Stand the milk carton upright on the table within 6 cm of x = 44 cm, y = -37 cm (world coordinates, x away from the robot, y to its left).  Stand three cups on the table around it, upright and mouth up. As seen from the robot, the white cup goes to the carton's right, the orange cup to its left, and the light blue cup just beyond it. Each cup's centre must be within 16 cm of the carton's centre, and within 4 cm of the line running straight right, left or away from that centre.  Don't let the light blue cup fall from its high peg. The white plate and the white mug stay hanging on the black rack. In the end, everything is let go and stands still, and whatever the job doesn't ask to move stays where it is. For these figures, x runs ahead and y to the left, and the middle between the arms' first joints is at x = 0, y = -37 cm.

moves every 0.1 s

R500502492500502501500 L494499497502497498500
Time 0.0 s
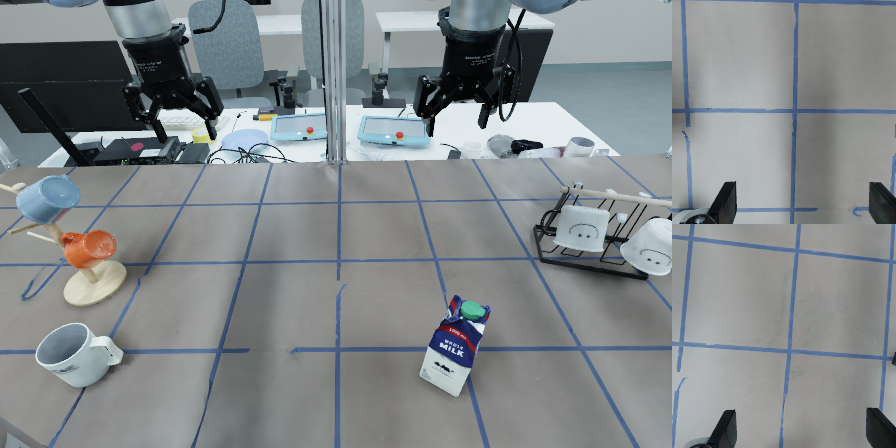C542 R552571385508599514599491508088 L433574387503600502600497500088

R499505484499504501500 L489498495503494496500
R499510467499509502500 L475495489507487492500
R498514452498512503500 L464493484510481488500
R497520433497517504500 L450490478513473482500
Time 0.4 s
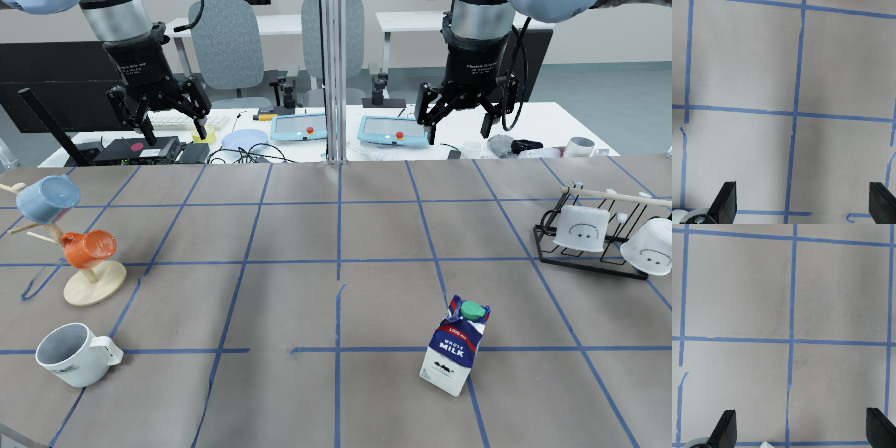C542 R552573379508599513600492502088 L428573386509599507599490509088

R497524417496521505500 L440488473515468477500
R496528406495524506500 L432487470515464472500
R496530398495526506500 L428487468515463469500
R496531397495526506500 L426490467514462466500
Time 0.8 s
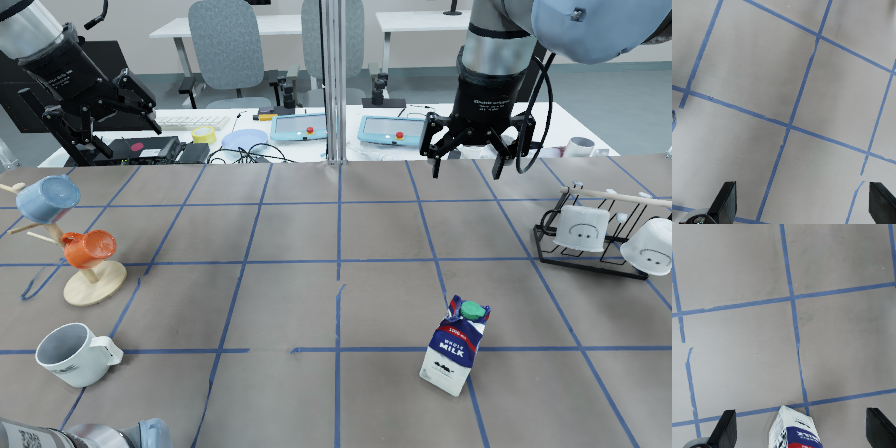C542 R551579358505600508599497483088 L412571379527594522588467534088

R497531398495526505500 L425492467513463465500
R497529406495524504500 L424497466511464462500
R497527413495523504500 L424501466510465461500
R497528427495519503500 L423507466508467459500
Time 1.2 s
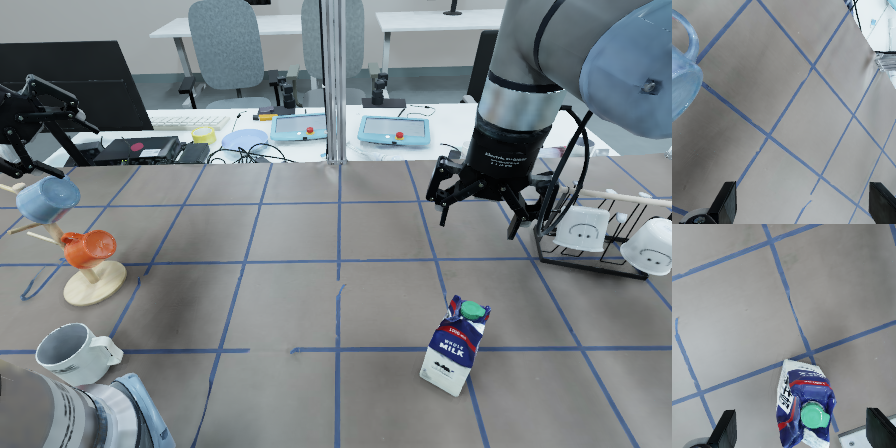C542 R549586335502600503593499464088 L394570371545580540560440553088

R498529438496516503500 L423511466507468457500
R498531454497512502500 L423516467505471456500
R499533467498508501500 L423520467504473454500
R499529480499505501500 L427521469502476456500
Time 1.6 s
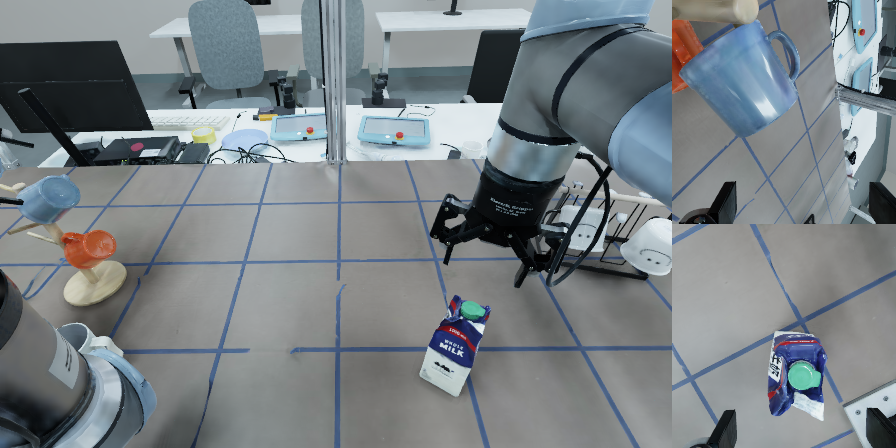C542 R548594322500600500589500453088 L375574364559560555520424561088

R499525489499503500500 L431522470502479457500
R499517494 L439520473501483462500
R500510497 L445518476501487466500
R500506499 L457516483500490471500
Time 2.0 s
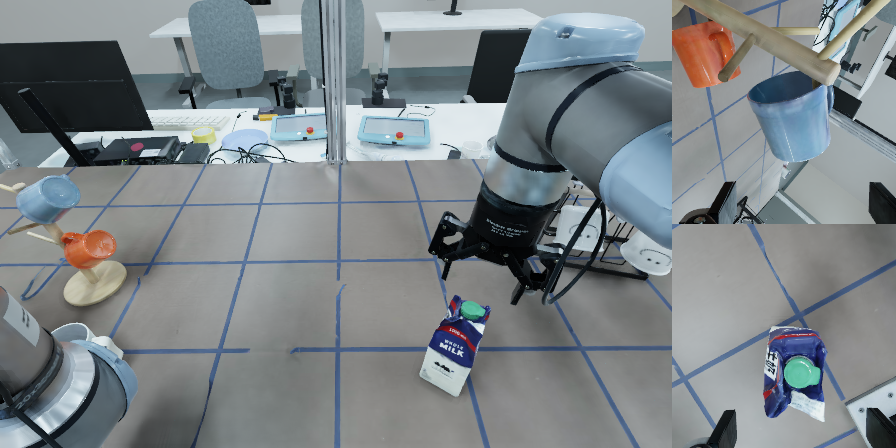C542 R548598320500600500588500452088 L360579358566539564485423562088

R500503499 L467515489500492476500
L483514500500495482500
L495513508500496486500
L503511512500498491500
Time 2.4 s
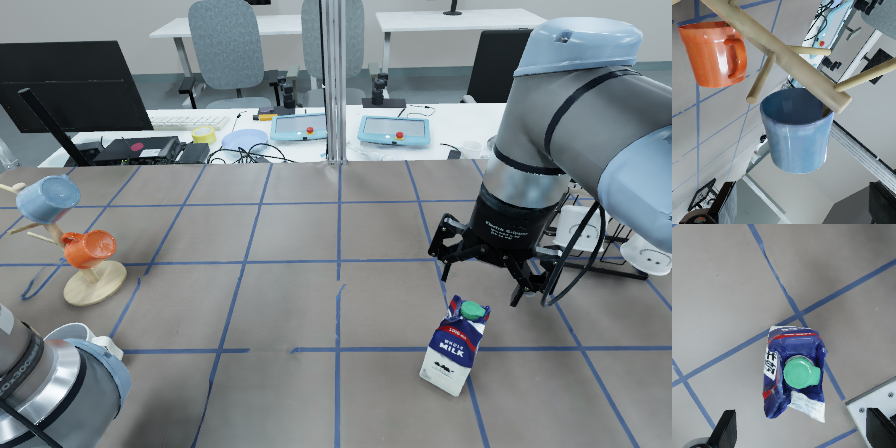C542 R548599320500600499588500452088 L355583357569528567469427561088

L508509514500499495500
L508506510500499497500
L505504507
L503502504
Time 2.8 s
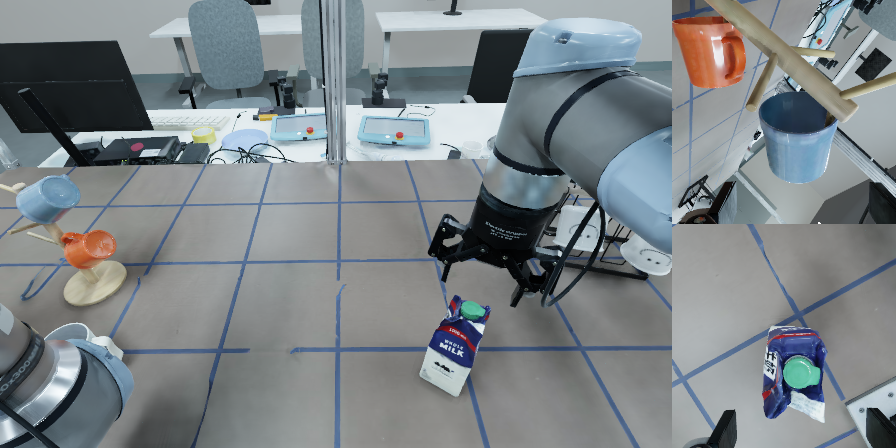C542 R548599320500600499588499452088 L356585360569526568466428561088

L502501502
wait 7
R501507502500504500500 L503503506
R502515504500508500500 L507506512500498500500
R502533505500511500500 L515511523
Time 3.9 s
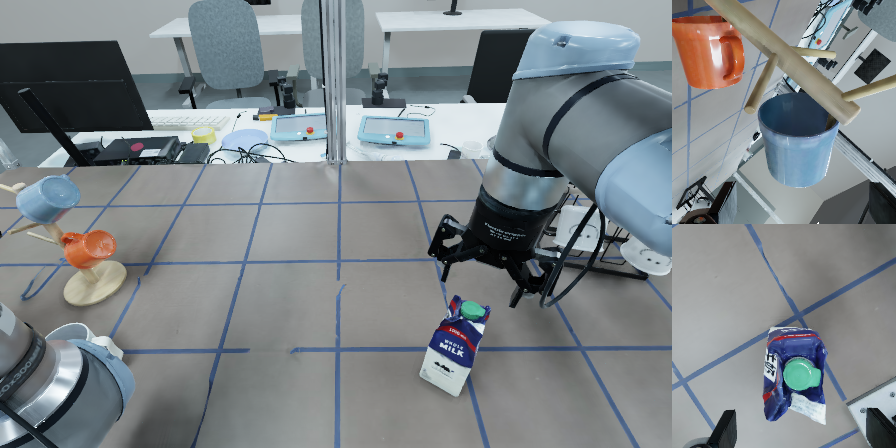C542 R548600320500600500586500449088 L357585361568526568466428561088

R503549505500512500500 L523514532500496499500
R502557504500510500500 L528515536500497499500
R502560503500507500500 L530514537
R501554501500504500500 L528512533
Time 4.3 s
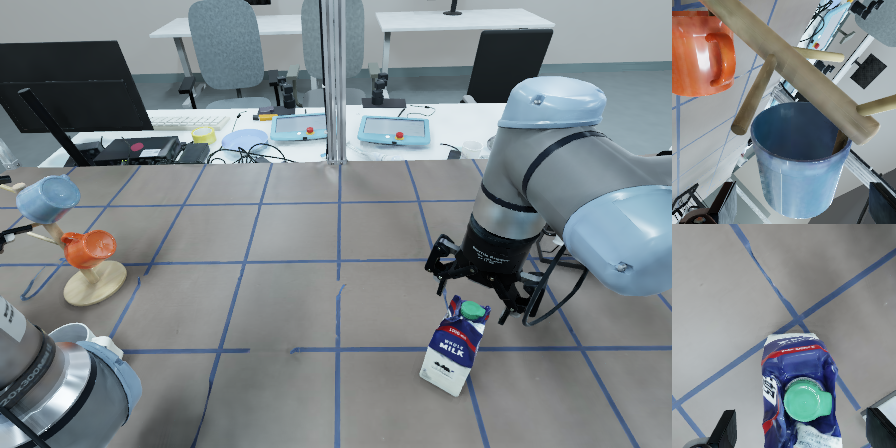C542 R549612322500600500582500442088 L364589369567525570464429560088

R501548500 L525510529
R501537500 L520508522
R501529499 L515506517
R501519499500500500460 L510504511500500500460
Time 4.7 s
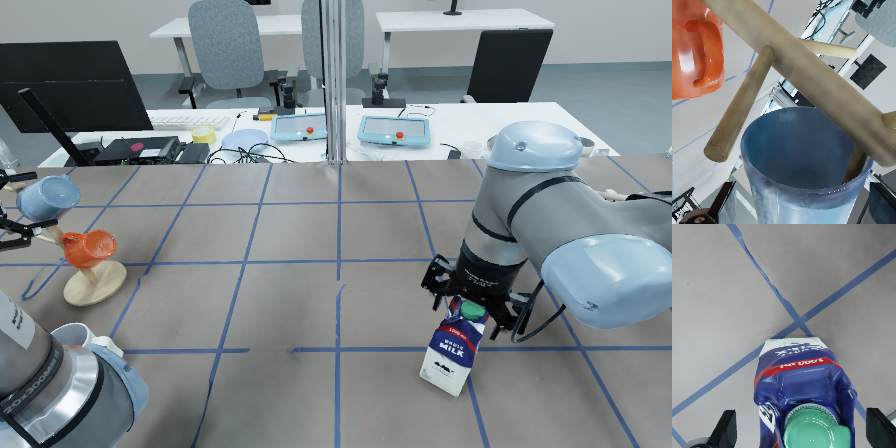C542 R549622322500600500581500442088 L369591375567525570464429560088

R500512499500500500460 L506503507500500500460
R500507500500500500460 L504501504500500500460
R500504500 L502501502
R500502500500500500460 L501500501500500500460
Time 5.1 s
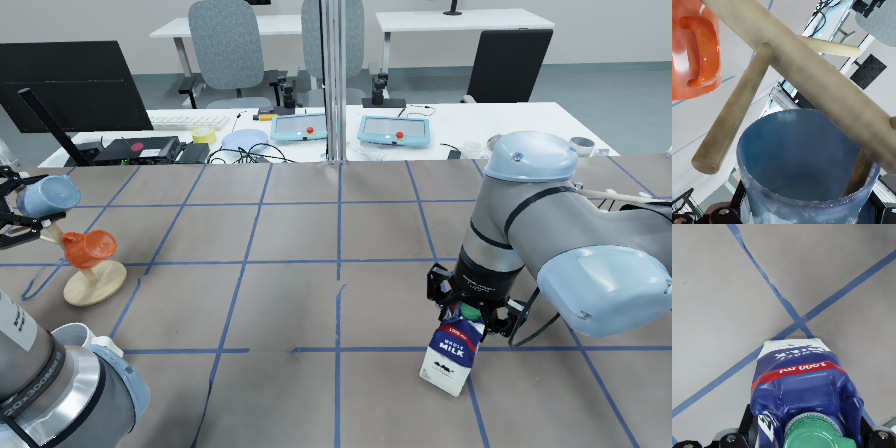C542 R549624322500600500581500441056 L370591376567525570464429560069

R500502500500500500460 L500500500500500500460
R500501500500500500460 L500500500500500500460
R500501499500500500460 L500500500500500500460
R500501499500500500460 L507495499
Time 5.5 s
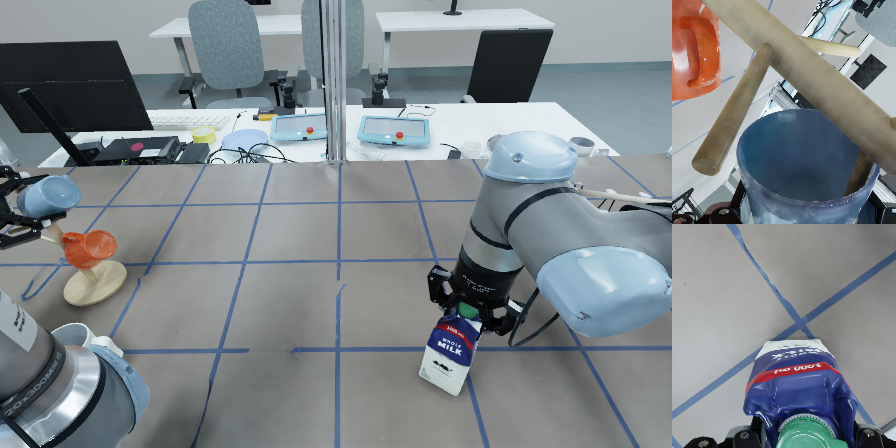C542 R549624322500600500581500441049 L370591376567525570464429560069

L515491499
R500494499 L527482499
R500487499 L538476498
R500480499 L541474498
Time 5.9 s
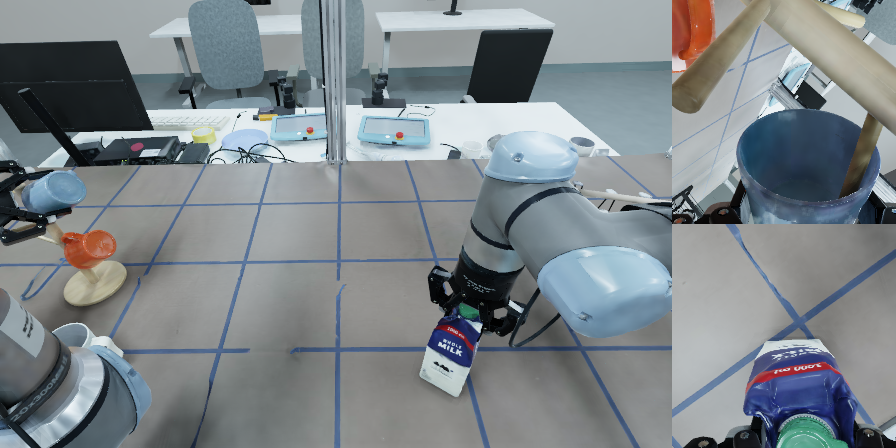C542 R549623321500600500581500441049 L376588376567525570464429560069

R500473501 L541474498
R500474501 L533478499
R500477500 L526483499
R500484500 L517489499
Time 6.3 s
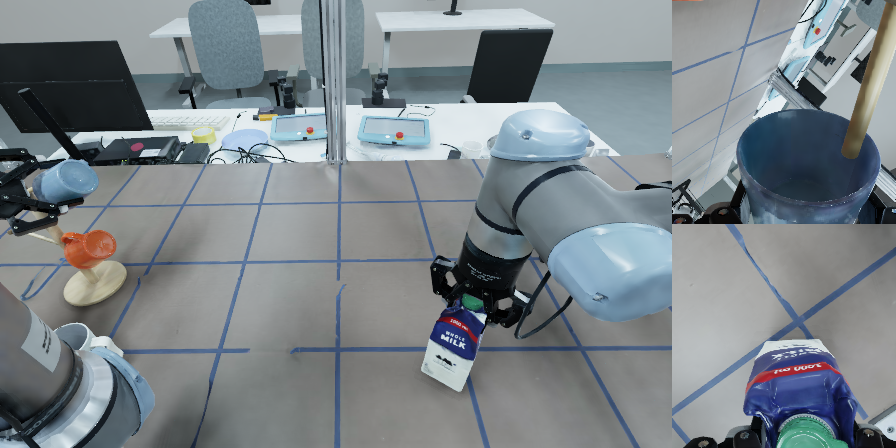C542 R549618322500600500581500441049 L384582375567525570464429560069

R500489500 L510493500
R500494500 L506496500
R500496501 L503498500
R500497501
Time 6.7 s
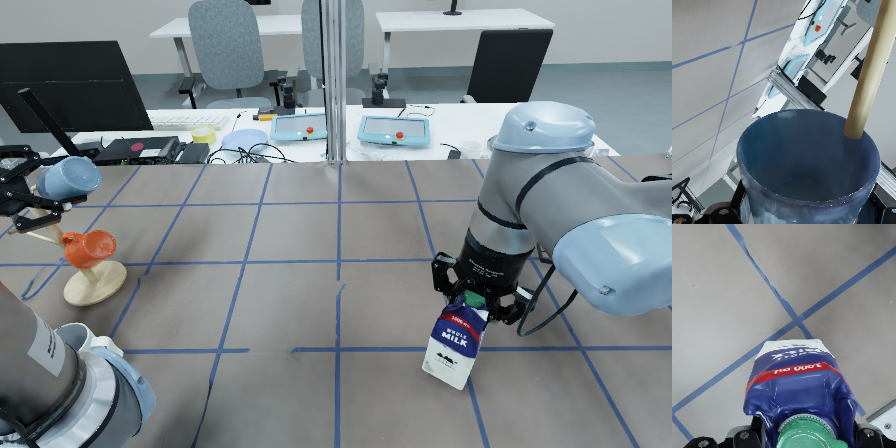C542 R549616321500600500581500441049 L386581375567525570464429560069

R500498501
hold
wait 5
R493500505500498500490 L505503498501502503490
R486500510500496500490 L512506497503504506490
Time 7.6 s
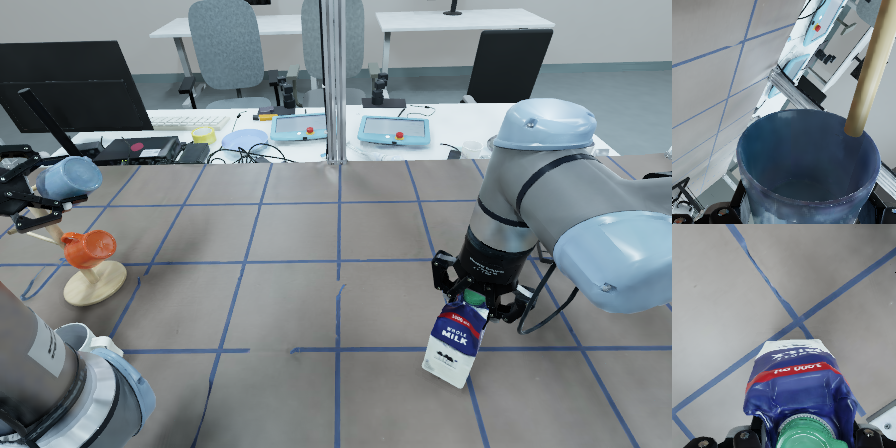C542 R549616322500600500581500442049 L387581375567525570464428560069

R470500521500490500490 L525512494508509511490
R457500531500486500490 L537517491512513516490
R440500544500480500490 L552523490517519522490
R427500553500476500490 L562529490521523526490
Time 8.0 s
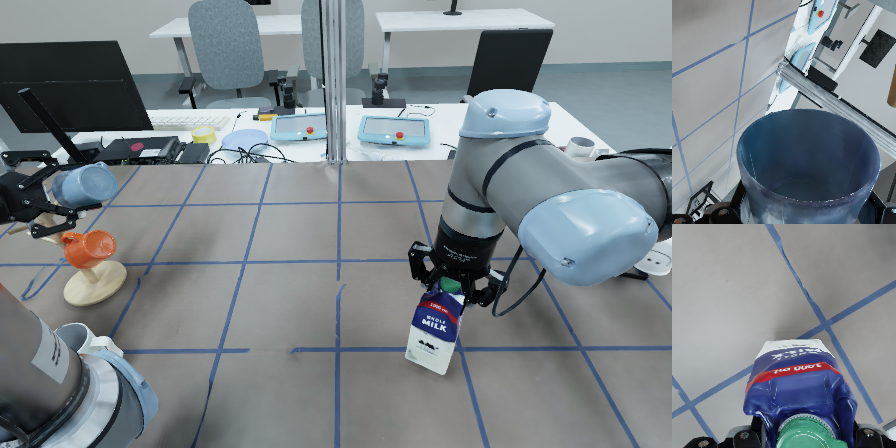C542 R540615329500600500587500451049 L395585373570527566479420556069

R417500560500473500490 L570532492525526529490
R412500564500471500490 L574535495528529530490
R413501562500472500490 L575536500530530529490
R416501560500473500490 L575536504531531529490
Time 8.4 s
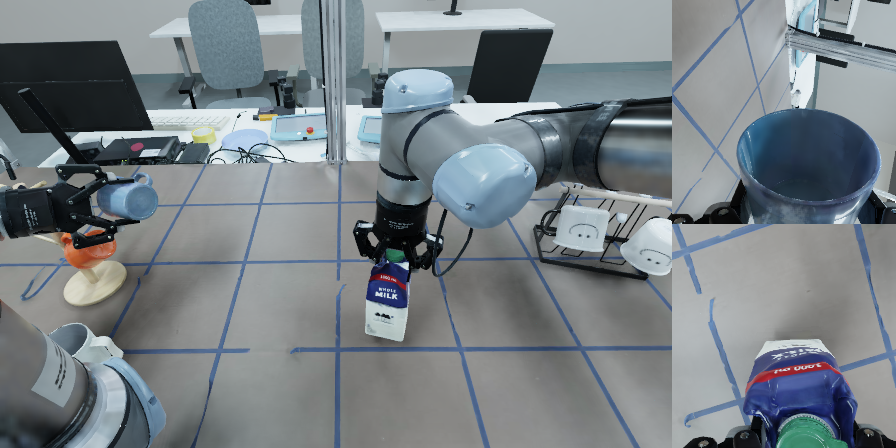C542 R520615345500600500596500472049 L412593371577531555510408537069

R425502553500476500490 L574537510532532527490
R432502548500478500490 L573537514533532526490
R443502540500482500490 L572537519533532524490
R452503533500484500490 L571537522534533522490
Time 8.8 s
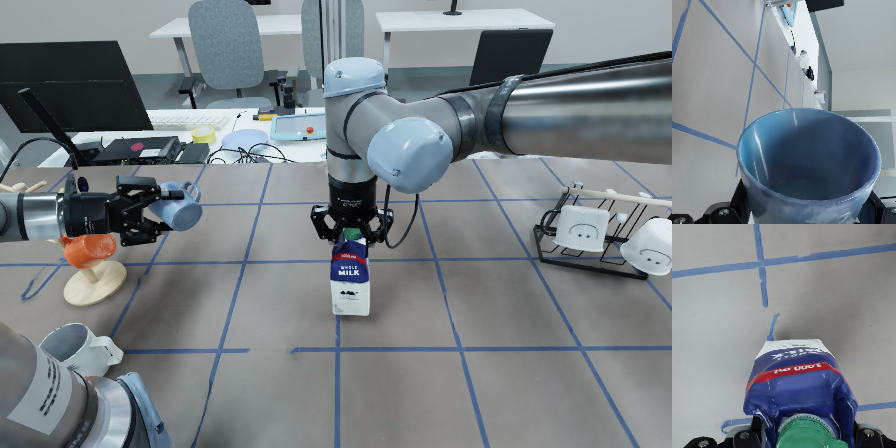C542 R504615357500600500600500490049 L429602374584535542536407504069

R465510525500489500490 L571537524535533520490
R475517517500492500490 L571537525536533519490
R484522511500495500490 L571536526537534517490
R490525506500497500490 L571536526537534516490
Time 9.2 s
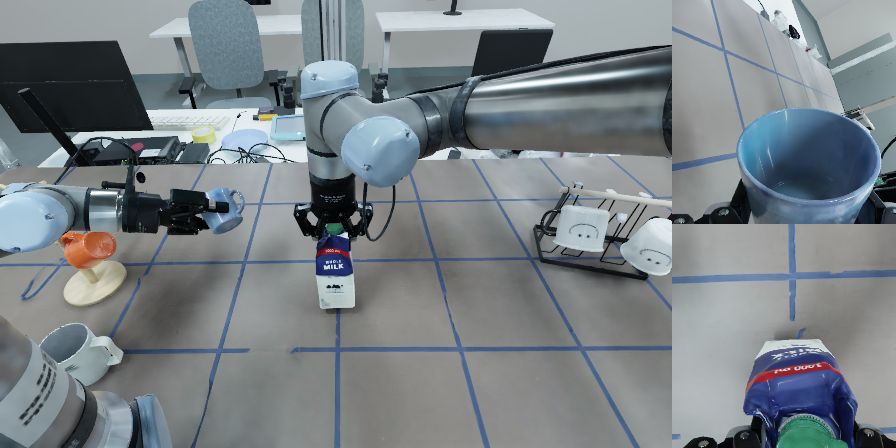C542 R498618362500600500600500498049 L446611379588537529546418466069

R495523503 L571536526537534514490
R497521501 L571537526538534513490
R499516499 L570537526538535511490
R499511499 L570537527538535509490
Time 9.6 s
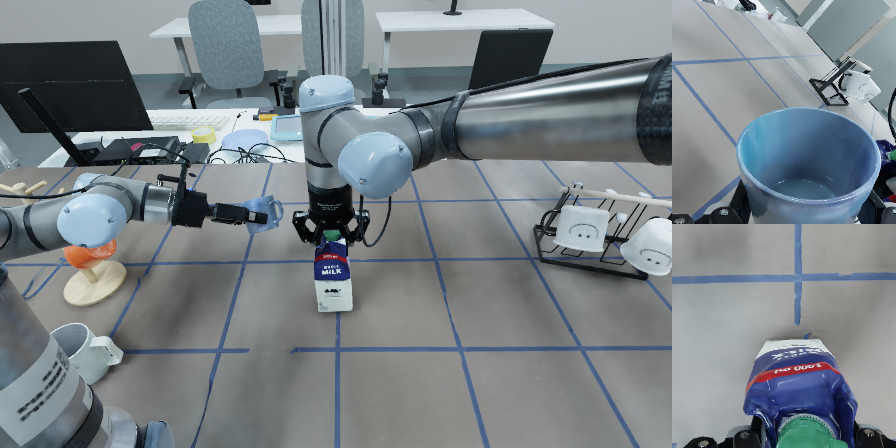C542 R497623363500600500600500499049 L463619385591539515538439431069

R500507499 L570537527538535507490
R500504499 L570537527538535505490
R500503499 L566536525537533503490
R500502499 L563534523535532502490
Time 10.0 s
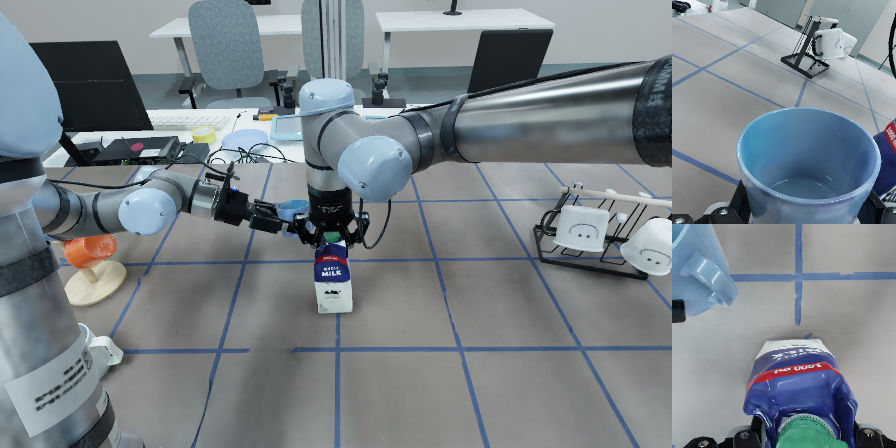C542 R497623363500600500600500499049 L480628391592540501516466408069

R500502499 L556530521531528501490
L550527519528526500490
L542528516523522499490
L536529514520519499490
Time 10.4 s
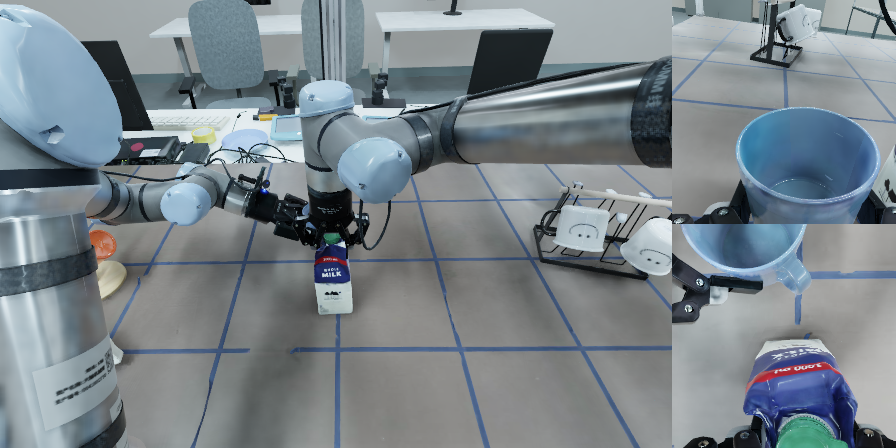C542 R497624363500600500600500499049 L492635395591541491495489401069

L527538510514514499490
L519545507510510499490
L512546504506506499490
L507544503504503500490
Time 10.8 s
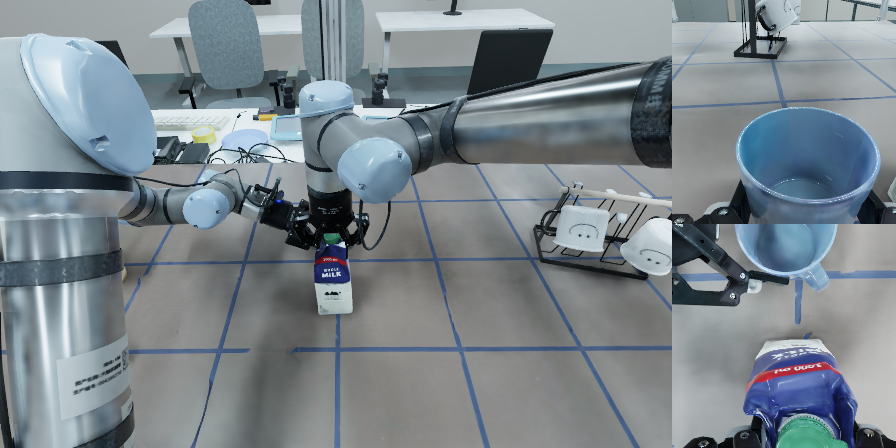C542 R497624363500600500600500499049 L498644396590541486485498401069

L503538502
L502532501
L501525501
L500521501
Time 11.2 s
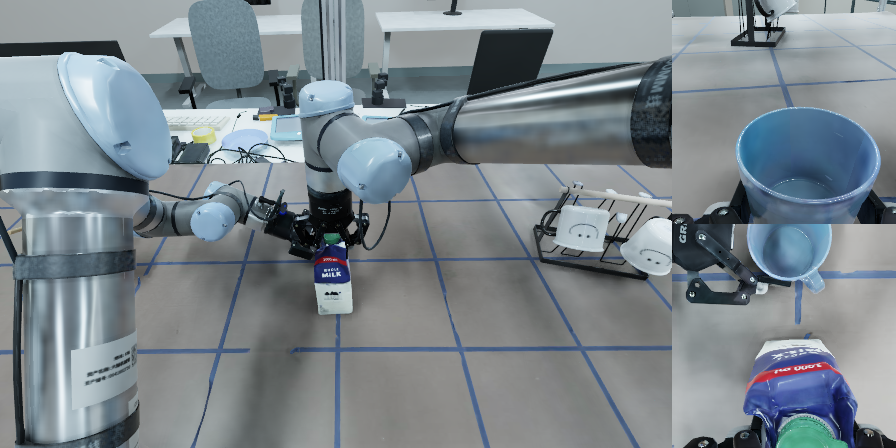C542 R497624363500600500600500499049 L498652397590541486484500401069

L500514501
L500509501
L500505501
L500503501
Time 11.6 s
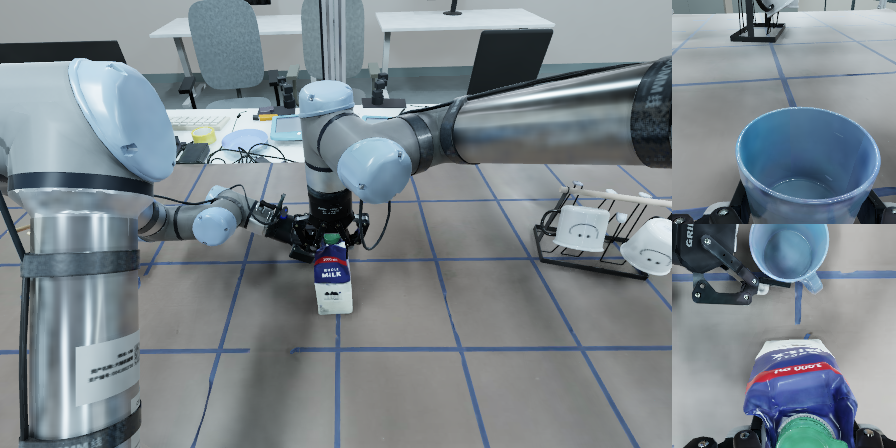C542 R497624363500600500600500499049 L498655397590541486484500401069

hold
hold
hold
hold
hold
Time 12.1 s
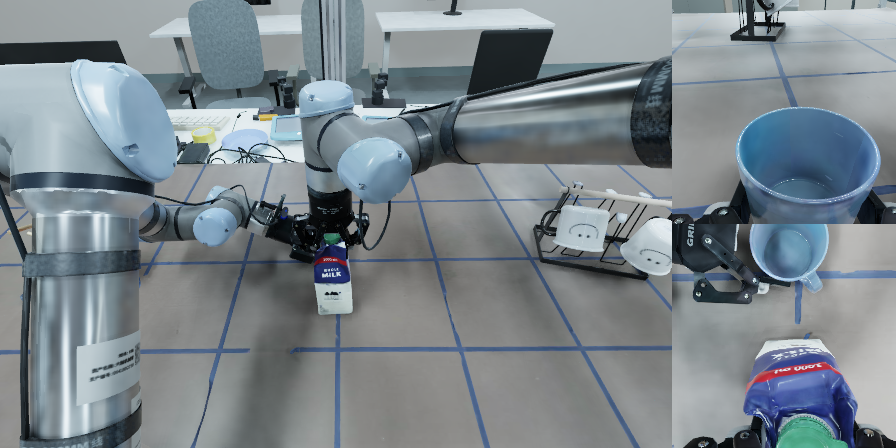C542 R497624363500600500600500499049 L498655397590541486484500401069

R500499500500500500539 L500499499500500500519
R500499500500500500539 L500499499500500500519
R500499500500500500539 L499499499500500500519
R500498500500500500539 L499498499500500500519
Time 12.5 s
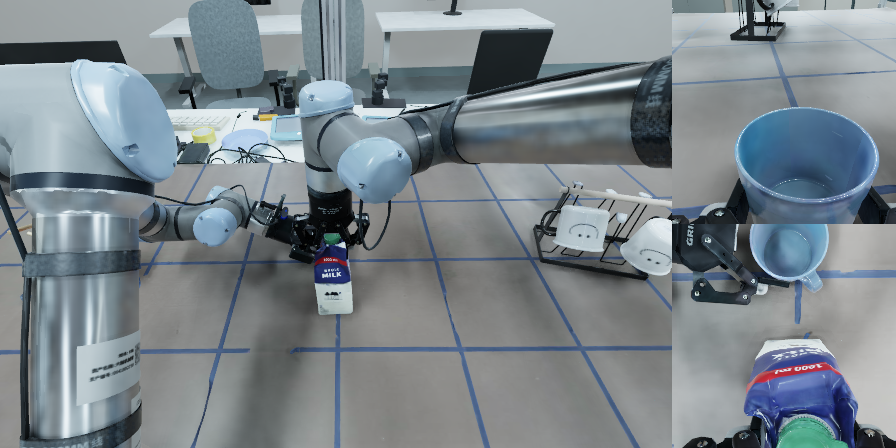C542 R497624363500600500600500499059 L498655397590541486484500401080

R500498500500500500538 L495493500500500503515
R500498500500500500520 L492487501501500507500
R500492500500500500505 L483476502502500516500
R500485500 L476466504503500523500
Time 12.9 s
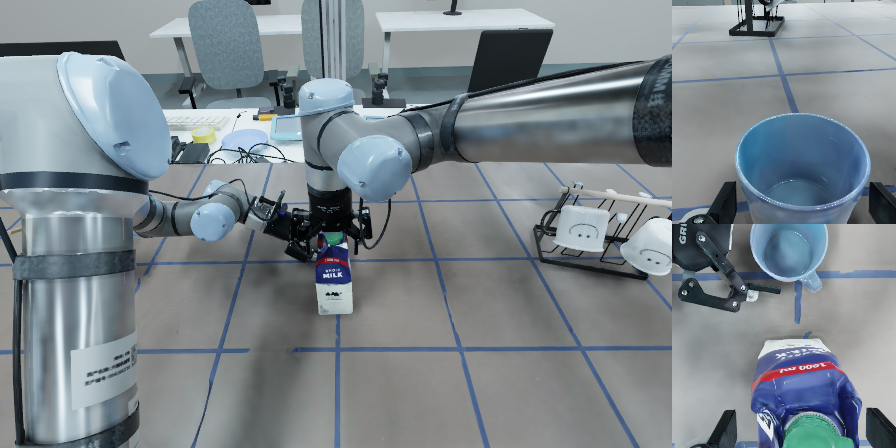C542 R497623363500600500600500499088 L496652397587546486484500401088

R500470500 L468457504504500530500
R500457500 L462450504505499534500
R500445500 L451449499505498535500
R500437500 L441450495506496535500
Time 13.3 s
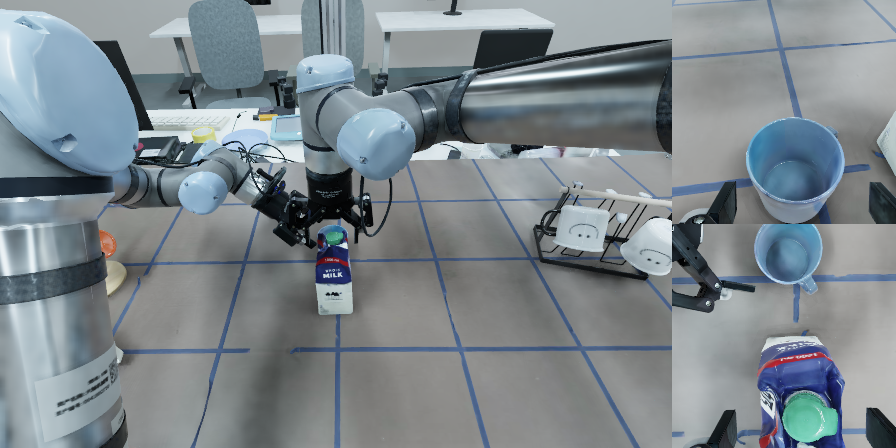C542 R497614363500600500600500499088 L488642398572568488484500401088

R500437500 L426454487506494532500
R500439500 L414459478507492530500
R499448499 L404462472508491528500
R499455499 L399464468508490528500
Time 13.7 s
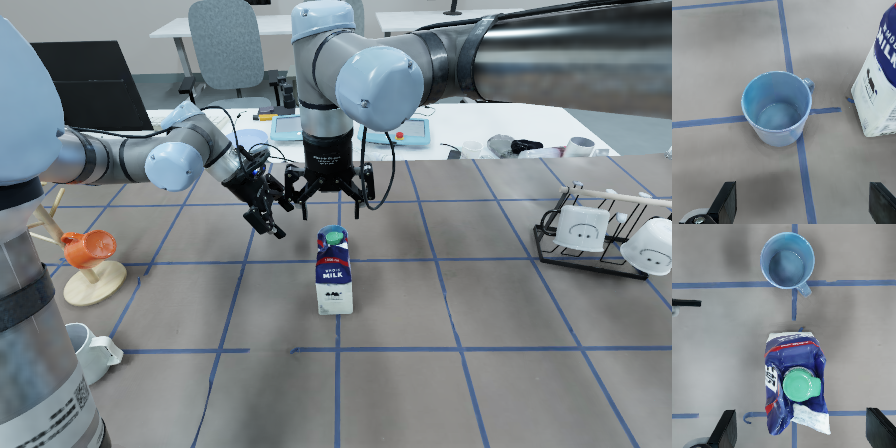C542 R497599363500600500600500499088 L468631394553585497489503401088

R499466499 L396466466509489527500
R500475499 L394466466509489527500
R500484500 L394466465509488526500
R500491500 L393466465510488526500
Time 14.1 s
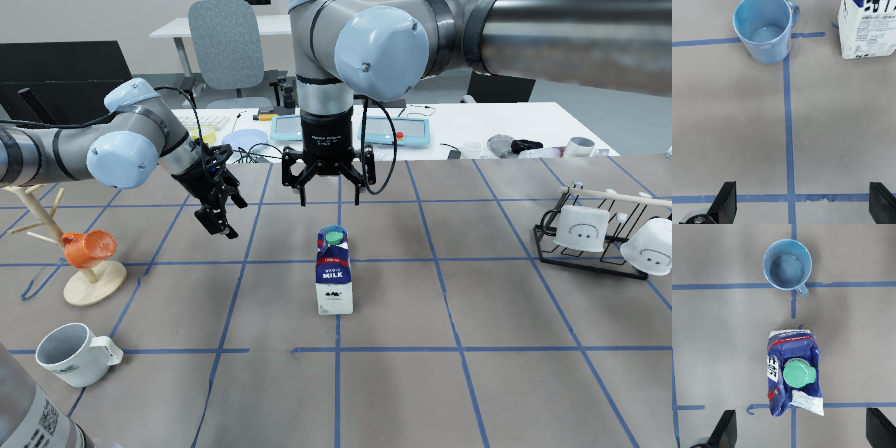C542 R497592363500600500600500499088 L443623387532594508497510401088

R500495500 L393466465510488526500
R500498500 L393466464510489526500
L394466464510489526500
L394466464510489525500
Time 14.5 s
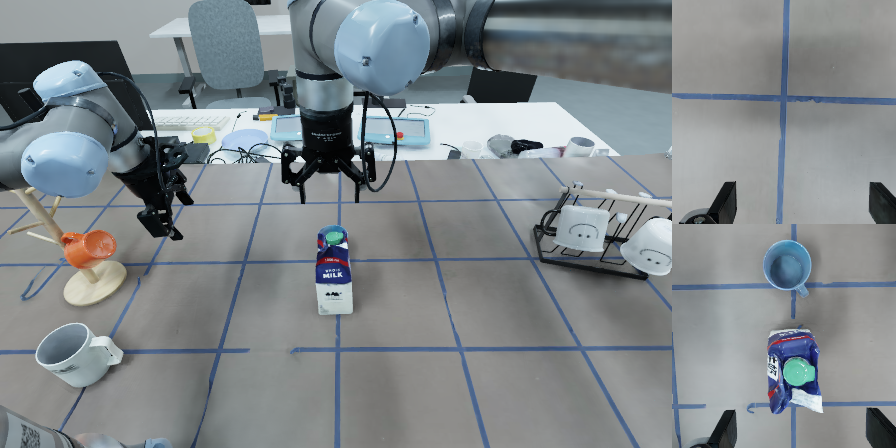C542 R497591363500600500600500499088 L417615379511598519503519402088

L399467466510489524500
L404469468510490523500
L414472471509491521500
L422475474509492519500
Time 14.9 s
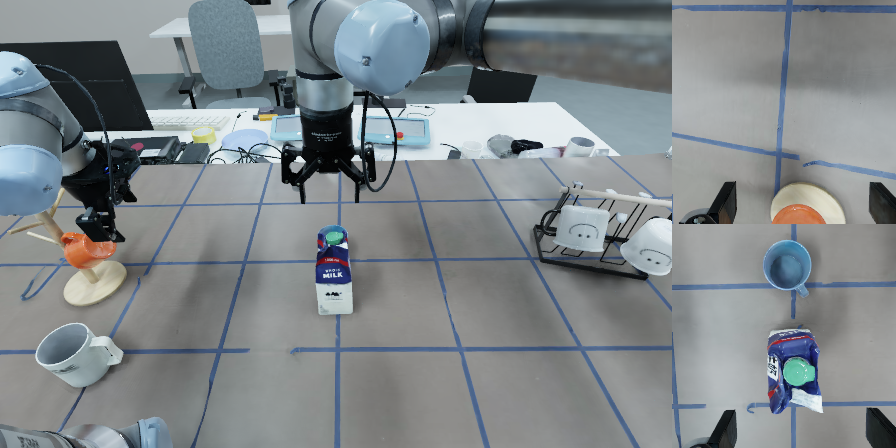C542 R497591363500600500600500499088 L393607372490596528507529404088

L434483480507493516500
L442491485506494513500
L454503492505495509500
L464513498503497507500
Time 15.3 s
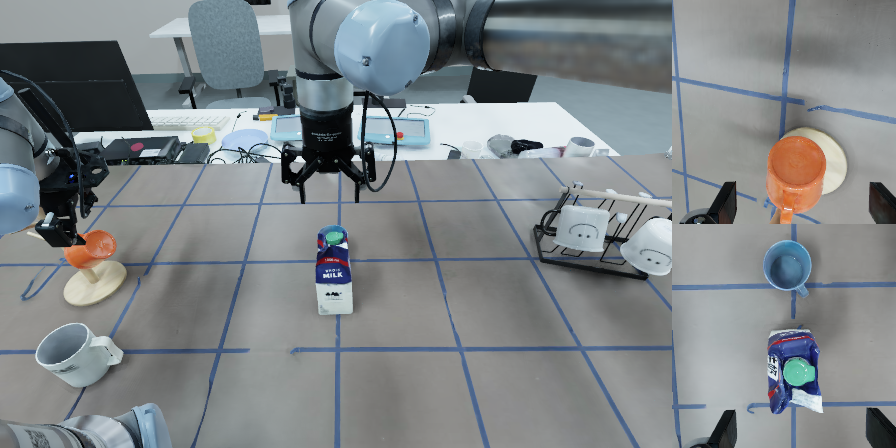C542 R497591363500600500600500499088 L379604369478592533508535407088

L475517502502498504500
L483518504
L490514504
L494509503
